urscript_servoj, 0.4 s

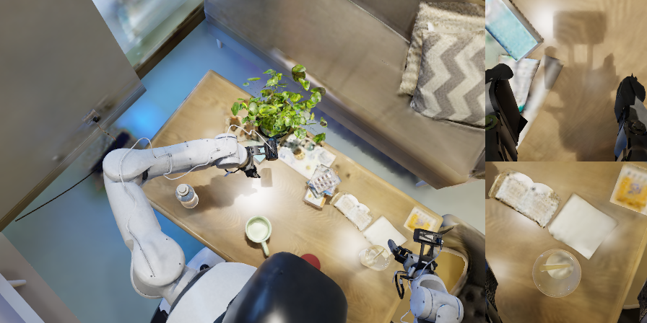R joints -75 -19 83 -117 -19 8 57, 459 -325 279, 62 23 -75, 35 -94 0, 119. L joints 21 -29 -5 -99 20 -8 -46, 435 237 142, 27 -31 -91, -74 -67 1, 78. Camera 146 95 1377, 21 15 -97, 56 -83 0
servoj([-1.3115, -0.3275, 1.4472, -2.0469, -0.3351, 0.1453, 1.0025]) # right
rq_move(3) # right
servoj([0.3651, -0.5022, -0.0904, -1.7352, 0.3404, -0.1471, -0.8026]) # left
rq_move(89) # left

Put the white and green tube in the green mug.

rq_move(0) # right
servoj([0.4067, -0.4368, -0.0749, -1.5746, 0.4232, -0.3880, -0.6111]) # left
rq_move(88) # left
